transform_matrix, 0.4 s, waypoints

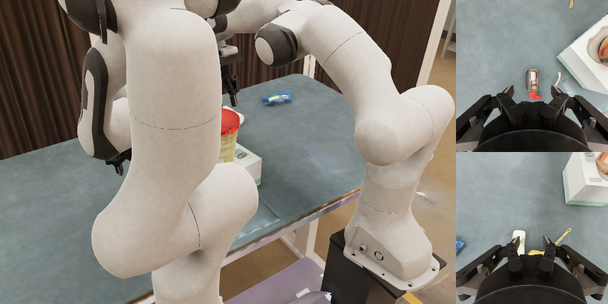R 661 -238 80, -44 -1 -90, -17 98 8, 54. L 424 173 111, 17 -10 -98, -54 -84 -1, 85. Camera -422 427 764, 70 -43 -57, -53 -85 0
right matrix: -0.882 -0.172 -0.439 0.661 -0.188 0.982 -0.006 -0.238 0.432 0.077 -0.899 0.080; gripper: 0.054
left matrix: 0.826 -0.537 0.174 0.424 -0.526 -0.844 -0.105 0.173 0.203 -0.005 -0.979 0.111; gripper: 0.085

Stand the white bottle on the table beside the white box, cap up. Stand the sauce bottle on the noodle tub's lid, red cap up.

right matrix: -0.896 -0.159 -0.415 0.667 -0.164 0.986 -0.024 -0.256 0.413 0.047 -0.909 0.088
